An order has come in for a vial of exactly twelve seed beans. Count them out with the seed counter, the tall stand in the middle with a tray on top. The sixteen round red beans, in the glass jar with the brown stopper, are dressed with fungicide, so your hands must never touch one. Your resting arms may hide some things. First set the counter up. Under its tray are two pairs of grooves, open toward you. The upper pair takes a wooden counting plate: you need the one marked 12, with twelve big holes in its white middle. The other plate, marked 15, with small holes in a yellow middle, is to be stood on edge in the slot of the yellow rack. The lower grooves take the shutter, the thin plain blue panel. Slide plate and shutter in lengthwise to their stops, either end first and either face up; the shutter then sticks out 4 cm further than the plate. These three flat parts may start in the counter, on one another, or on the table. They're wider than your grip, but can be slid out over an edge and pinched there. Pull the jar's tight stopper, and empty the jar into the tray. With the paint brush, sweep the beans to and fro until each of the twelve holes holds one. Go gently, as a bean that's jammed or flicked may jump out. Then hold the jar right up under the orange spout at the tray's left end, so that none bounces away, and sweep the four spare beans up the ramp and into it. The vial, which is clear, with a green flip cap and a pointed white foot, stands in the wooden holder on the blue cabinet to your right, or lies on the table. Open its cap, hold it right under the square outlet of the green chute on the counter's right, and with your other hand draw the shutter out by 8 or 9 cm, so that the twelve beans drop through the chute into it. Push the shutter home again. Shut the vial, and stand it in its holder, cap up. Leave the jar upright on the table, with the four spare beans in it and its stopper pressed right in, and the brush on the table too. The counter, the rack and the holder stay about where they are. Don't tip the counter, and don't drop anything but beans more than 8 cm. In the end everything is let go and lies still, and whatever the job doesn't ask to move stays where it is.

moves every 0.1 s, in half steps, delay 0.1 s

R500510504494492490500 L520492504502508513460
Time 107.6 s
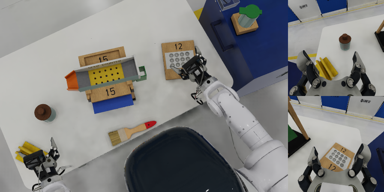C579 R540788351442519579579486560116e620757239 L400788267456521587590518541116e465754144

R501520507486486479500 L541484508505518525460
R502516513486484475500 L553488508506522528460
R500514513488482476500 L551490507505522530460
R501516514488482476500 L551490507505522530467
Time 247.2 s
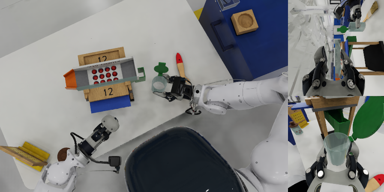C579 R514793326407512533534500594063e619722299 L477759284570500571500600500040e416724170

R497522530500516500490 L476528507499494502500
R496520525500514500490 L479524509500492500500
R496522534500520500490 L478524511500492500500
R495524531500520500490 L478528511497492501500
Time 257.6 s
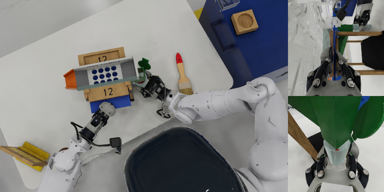C579 R495805333418513556556501583063e601739297 L473770299561500579500600500004e421734180

L495500504
L495500504
L495500504
L495500504
L495500504
L495500504
L495500504
L495500504
L495500504
L495500504
R528500508 L495500504500500500540
R553500515 L495500504500500500540
R571502520 L496496503502500501537
R569502514501498498490 L499494502502500501517
R555490486500492500490 L492496485500500500505
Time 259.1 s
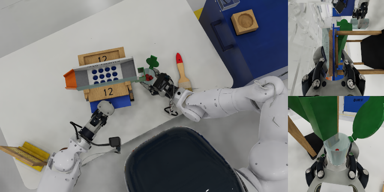C579 R507804336418512555556501583063e607736297 L473771300561501579500600499048e421734179

R540480463501488503490 L485496469
R522472446500486504490 L480500460
R515470442498486504490e540482489 L483500459
R507466440498480504490e539478491 L486498458
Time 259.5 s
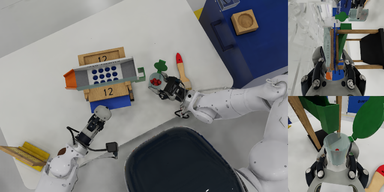C579 R512799326412510547547502588063e615731296 L469770293561501579500600499049e419731175

R506466442499478502490 L486494458
R503462447500476500490 L505474473500506500500
R501460448500472500490 L524454488500512500500
R500456450501470498490 L537442506503514499500
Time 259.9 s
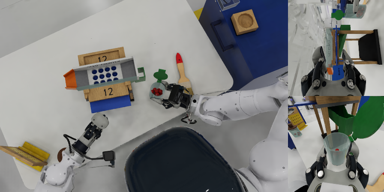C579 R512791314405509530530503595063e621725296 L470766288564501577500600498049e418727171

R497456451501468498490 L539442516503512499500
R497454451501468498490 L544442519503512499500
R496456452501468498490 L544440519502512501500
R497454451501468498490 L544442519502512501500
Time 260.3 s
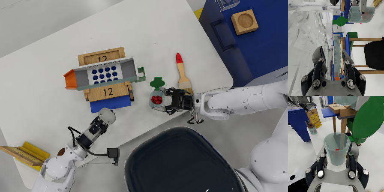C579 R511782303401511506506502600063e625718297 L478755291570501572500600498049e417726174

R496454452503468499490 L542440518503514499500
R496454452503468499490 L543442516503514499500
R496456452501468498490 L542442518503512499500e504508527
R496456452501468498490 L544442519503512499500e505510530
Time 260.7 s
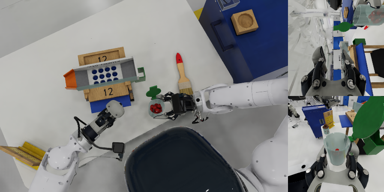C579 R509773292402512482482501598063e627713297 L487744295576501565500600499049e416726179

R494454452503468499490 L542440518503512499500
R496470473502482501490e506498497 L526462511502508501500
R498488495e506504494 L510484503
R504502502
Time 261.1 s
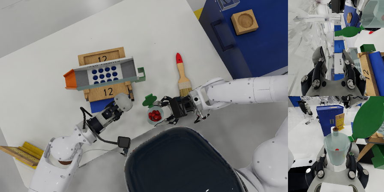C579 R508767286406512469469500595063e628711297 L492737297579500561500600500049e417727184

hold
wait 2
L524500515
L546498533
L558498540
